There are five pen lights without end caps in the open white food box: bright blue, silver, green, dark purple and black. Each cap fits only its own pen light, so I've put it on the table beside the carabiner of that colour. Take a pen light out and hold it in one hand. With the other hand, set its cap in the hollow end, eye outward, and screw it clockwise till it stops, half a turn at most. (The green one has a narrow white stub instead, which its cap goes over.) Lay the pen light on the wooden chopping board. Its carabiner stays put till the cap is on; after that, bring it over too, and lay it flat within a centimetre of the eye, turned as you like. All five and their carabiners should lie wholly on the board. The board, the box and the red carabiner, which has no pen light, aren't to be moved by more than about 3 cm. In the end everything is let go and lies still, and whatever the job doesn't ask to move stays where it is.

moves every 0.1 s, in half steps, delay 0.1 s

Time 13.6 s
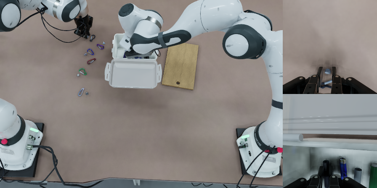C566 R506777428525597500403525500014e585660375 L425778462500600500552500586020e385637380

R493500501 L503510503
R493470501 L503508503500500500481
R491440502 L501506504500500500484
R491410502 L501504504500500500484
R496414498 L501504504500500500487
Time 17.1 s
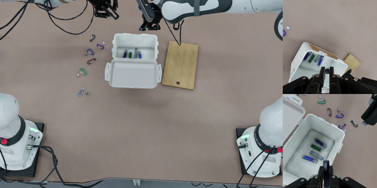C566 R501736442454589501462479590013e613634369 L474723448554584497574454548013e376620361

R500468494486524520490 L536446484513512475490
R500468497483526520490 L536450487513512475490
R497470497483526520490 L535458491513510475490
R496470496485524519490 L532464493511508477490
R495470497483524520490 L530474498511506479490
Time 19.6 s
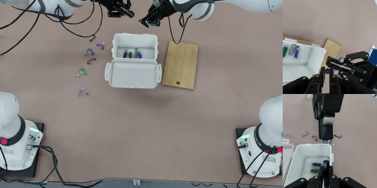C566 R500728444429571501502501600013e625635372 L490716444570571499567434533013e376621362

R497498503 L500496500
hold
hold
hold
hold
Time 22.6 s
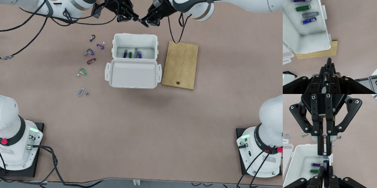C566 R500728445429571501502500600013e625635373 L495721444571570498516486598013e381623365

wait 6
L500504500
L503508500
L507514499
L513516499
L517518498
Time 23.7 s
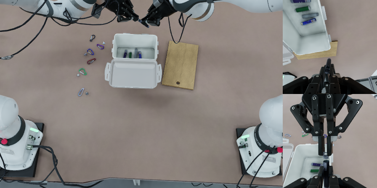C566 R500728444429571501502500600013e625635373 L495723444570571498517486598013e382624365

L523516499
L521514500
R499496499 L521516497
R496494498 L520514496
R493494495 L519512494
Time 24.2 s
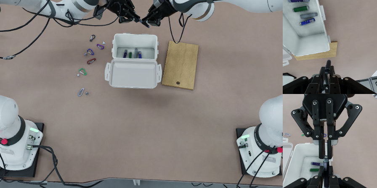C566 R501729445430571501502500600013e625635373 L497725445571571498516486598013e382625367

R492492494 L516510494534534499490
R490490495 L515510492567566500490
R490490495 L515510492594594497490
R489490494 L513510491604606496490
R488488492 L510508491608612495490
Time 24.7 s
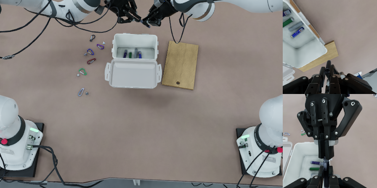C566 R502729445430571501502500600013e625635373 L497725445569572499550453573013e382626368

R486486491 L509508489609614497490
R486486491 L511508488611616495490
R486486491 L508508488611614495490
R486486491 L508506488611614495490
R485486489 L508506488611614495490
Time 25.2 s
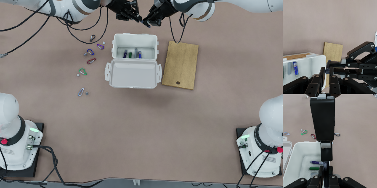C566 R502729446430571502502500600013e625635373 L498726445569572499570432480013e377629373

R485486489 L508508488612614497490
R485486489 L508508488612614494490
R484486491 L508510488612616494490
R482486489 L507508486612616494490
R482484489 L500500500500500500490
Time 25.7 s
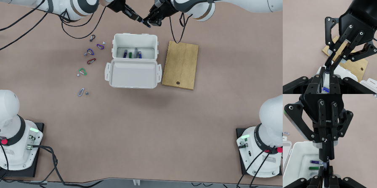C566 R502729446430571502503500600013e625635373 L499726446569573500524476406013e371632378

R481484488 L500500500500500500490
R481484488 L499498499486484502490
R481484488 L497496497491490502490
R480484486 L495494497496494501490
R480484486 L493494495
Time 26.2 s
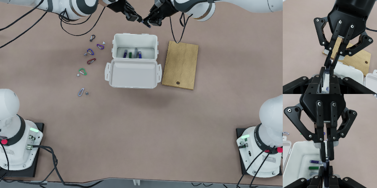C566 R503730446430572502503500600013e625635373 L499726446569572499523477406013e369634380

R480484486 L492492494
R480484486 L492492494
R480484486 L492492494507506502490
R480484486 L492492494517516501490
R480484486 L492492494525524502490
R480484486 L492494494531530502490
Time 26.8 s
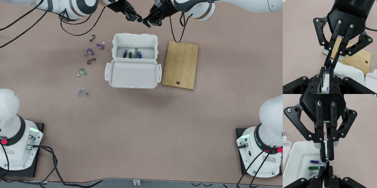C566 R503729446430572502503500600013e625635373 L499726446569572499520480404013e369634380

R481484485 L492494494533534501490
R481484485 L500500500500500500490
R481486485 L500500500500500500490
R481486485 L499500499
R481486485
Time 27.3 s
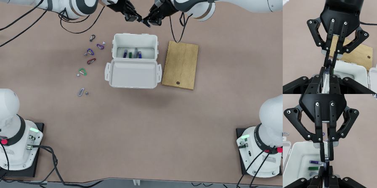C566 R502729446430571502503500600012e625635373 L499726446569573500514487402013e369634380

R481488485
R481488485 L496496498
R481488485 L493492498
R481488485 L490490498500502500519
R481488485 L487486498500502500519
R483488483 L477476499500502500519
R485492486 L468468497500502500511
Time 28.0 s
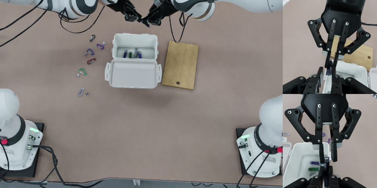C566 R501728445430571502502500600012e625635373 L498725447569573501514487402032e369634380

R516514488498500491490 L465462488
R545536484495502483490 L458458489
R573558483495504473490 L453460489
R579560484495506473490 L453468489
R596564487496508466490 L435496475501500510500
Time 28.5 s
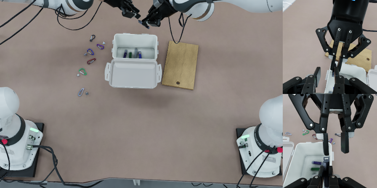C566 R503731443432573499501502600012e624634372 L495719449570571501515486402032e365633379

R605564489498508462490 L420526461499498514500
R617566490498508459490 L405546453499496520500
R602554492499508463490 L414544454499496517500
R605554492499510463490 L411544456500494518500
R610558491501510462490 L408544456500492518500
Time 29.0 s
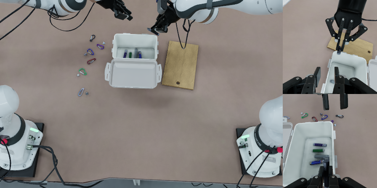C566 R514741442443582499504505600012e622631369 L485725448566575501518486403032e362630376

R620564490501510459490 L401550457500490518500
R607552491501508465490 L412542461502492517500
R608552490501508465490 L409546460502492517500
R611552490499508463490 L406548460500490518500
R621560489500510460490 L398554460502490520500
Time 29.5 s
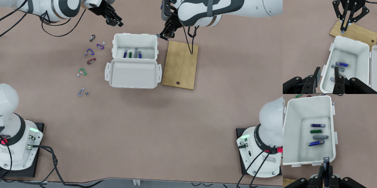C566 R526750440457590499508505600012e620630366 L474732445560580503523487404032e360626371

R604548491501510465490 L410544462500490518500
R605548489501510465490 L404546464500490518500
R607548488502510463490 L400550463502488520500
R617552487502510460490 L390556464501486523500
R600540489502508466490 L404548467502488520500
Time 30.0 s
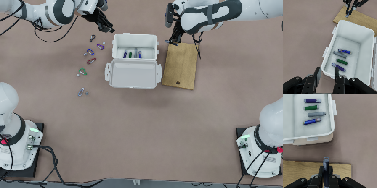C566 R539760439473596499512505599012e617629365 L463740442555583506528488405032e359624368

R590532490501508467490 L400550466502488520500
R584524492502508466490 L396550467502488520500
R585524494501510462490 L387558466501486523500
R574516496503508468490 L401548470502488520500
R564518500503508473490 L397548468500486521500
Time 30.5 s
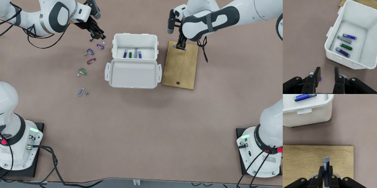C566 R548767436488599498516504599012e614630365 L450749439548587508534490407032e359622366

R556520503503506476490 L396548467501486523500
R556526506503506476490 L387554466501486523500
R553524509504506480490 L403544469503488521500
R545524511504504483490 L408540469503488521500
R539524511502504487490 L418534471503488524500
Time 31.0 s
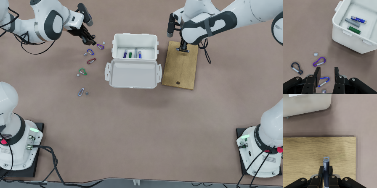C566 R551769435495600499518502598012e612630364 L438758437542590510541492409032e360622364

R536526511504504489490 L421530471503486524500
R535524512502504490490 L431522473504490523500
R533524513502504490490 L438516475506490522500
R532522515503502492490 L439514476504490520500
R530520516505502490490 L442514477504490520500
